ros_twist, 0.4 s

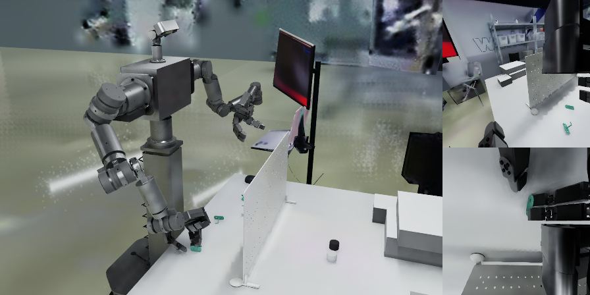R 257 -282 21, 42 -26 -87, -66 -74 -10, 35, tips -108 -48 144, -116 -85 142, -87 -95 135, -51 -80 42, -35 -101 42. L 338 444 340, 92 0 -39, 14 -94 32, 168, tips -105 4 160, -204 187 112, -182 211 113, -47 84 41, -29 104 40. Camera 898 -1679 1015, -32 88 -34, 94 34 0

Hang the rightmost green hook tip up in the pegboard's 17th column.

right_twist: {linear: {x: -0.009, y: 0.000, z: 0.059}, angular: {x: 0.00, y: 0.00, z: 0.00}}
right_gripper: {position: 0.044}
right_thumb: {thumb_x: 0.001, thumb_y: 0.007, thumb_z: 0.005}
right_index: {index_x: -0.019, index_y: -0.019, index_z: 0.010}
right_middle: {middle_x: -0.032, middle_y: -0.036, middle_z: 0.025}
right_ring: {ring_x: 0.000, ring_y: 0.000, ring_z: 0.000}
right_little: {little_x: 0.000, little_y: 0.000, little_z: 0.000}
left_twist: {linear: {x: 0.000, y: 0.000, z: 0.000}, angular: {x: 0.00, y: 0.00, z: 0.00}}
left_gripper: {position: 0.168}
left_thumb: {thumb_x: 0.000, thumb_y: 0.000, thumb_z: 0.000}
left_index: {index_x: 0.000, index_y: 0.000, index_z: 0.000}
left_middle: {middle_x: 0.000, middle_y: 0.000, middle_z: 0.000}
left_ring: {ring_x: 0.000, ring_y: 0.000, ring_z: 0.000}
left_little: {little_x: 0.000, little_y: 0.000, little_z: 0.000}
